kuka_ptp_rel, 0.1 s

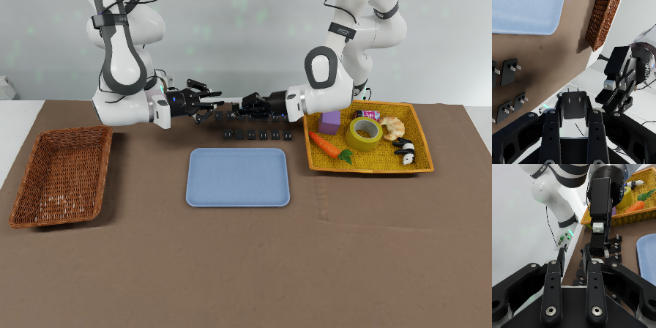R joints 10 -9 1 -149 75 93 -114, 292 -99 179, -38 90 -20, 85 26 -46, 28. L joints -3 -8 -42 -146 -103 120 28, 303 -41 143, -15 -93 -34, 28 -37 89, 29. Camera 1033 -45 868, -58 3 -81, 2 100 2

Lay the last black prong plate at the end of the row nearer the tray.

R: GRIP(27.9)
L: PTP_REL {A1 -0.08, A2 -0.08, A3 0.14, A4 -0.77, A5 -1.48, A6 -1.33, A7 -0.02}
L: GRIP(0.0)
